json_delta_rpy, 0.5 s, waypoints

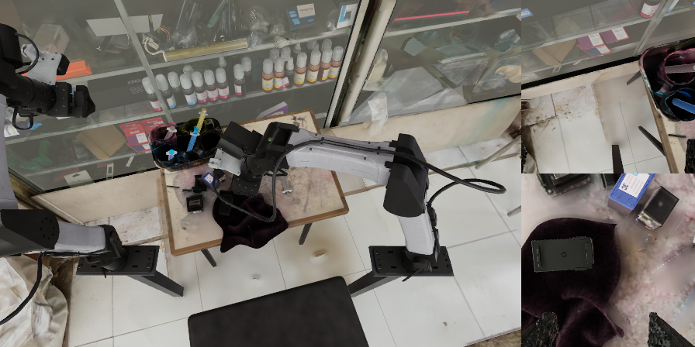R 178 63 121, 12 35 -93, 97 -23 4, 55. L 277 442 310, 49 0 -87, -1 -100 0, 94. Camera -182 1 837, 48 1 -88, 0 -100 -1

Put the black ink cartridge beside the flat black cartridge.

{"right": {"position": {"x": -27.3, "y": 19.2, "z": -9.9}, "rotation": {"roll": -0.7, "pitch": 2.6, "yaw": 4.9}, "grip": 0.59}, "left": {"position": {"x": 0.0, "y": 0.0, "z": 0.1}}}
